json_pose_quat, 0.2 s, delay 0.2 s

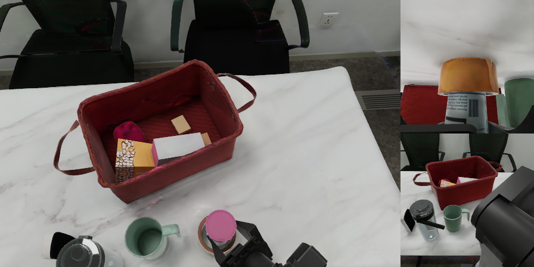R 260 -55 93, 58 50 -64, -66 75 -1, 58. Camera 148 -12 765, 47 1 -88, 0 -100 -1
{"arm": {"position": [0.260, -0.055, 0.093], "rotation": [0.397, -0.320, 0.848, 0.144], "gripper": 0.058}}

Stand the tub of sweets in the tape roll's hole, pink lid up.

{"arm": {"position": [0.259, -0.050, 0.066], "rotation": [0.392, -0.325, 0.847, 0.154], "gripper": 0.018}}
